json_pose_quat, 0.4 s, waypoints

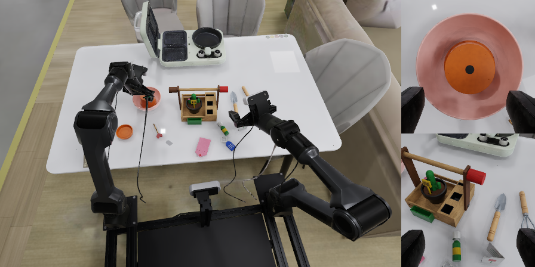R 280 -180 222, 79 32 -53, 37 -93 0, 82. L 468 224 103, 26 -8 -96, -43 -90 -4, 76. Camera -188 3 885, 50 -3 -87, -7 -100 -1
{"right": {"position": [0.280, -0.180, 0.222], "rotation": [0.093, -0.859, -0.165, -0.475], "gripper": 0.082}, "left": {"position": [0.468, 0.224, 0.103], "rotation": [0.009, 0.966, -0.220, 0.135], "gripper": 0.076}}

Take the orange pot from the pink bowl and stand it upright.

{"right": {"position": [0.280, -0.181, 0.222], "rotation": [0.093, -0.859, -0.165, -0.476], "gripper": 0.083}, "left": {"position": [0.476, 0.218, 0.113], "rotation": [0.014, 0.966, -0.202, 0.158]}}
